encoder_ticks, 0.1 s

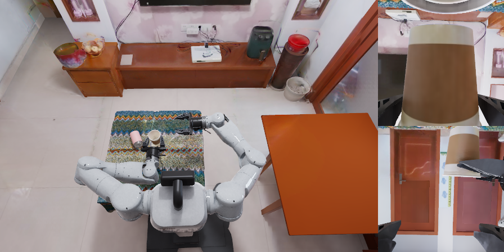R joints -32 -52 23 -73 -120 3 -59, 482 34 294, 0 99 -12, -100 0 0, 77. L joints 14 -33 38 -128 123 31 -82, 438 171 218, 99 1 -15, -2 100 -3, 68. Camera -163 -47 1362, 51 0 -86, -1 -100 -1
1687,1451,2305,1217,686,2085,1378,77,2208,1671,2481,592,3450,2398,1118,68

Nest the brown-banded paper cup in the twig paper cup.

1687,1451,2305,1217,686,2085,1378,79,2262,1677,2439,611,3472,2381,1127,66
